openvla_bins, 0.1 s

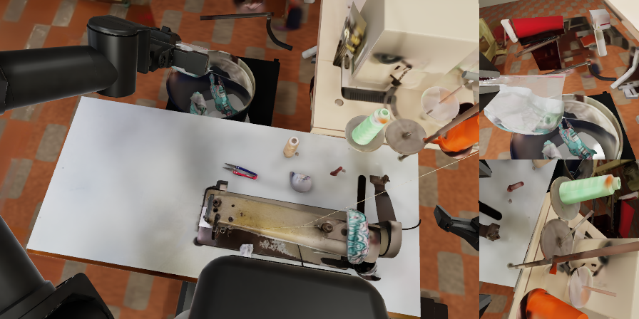R 503 94 683, -19 -57 80, 98 -20 9, 106. L -173 -309 776, 14 -45 88, -26 84 47, 9. Camera 944, 0 -30 -95

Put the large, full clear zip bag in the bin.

128 128 128 128 128 128 255 136 119 145 134 130 123 0
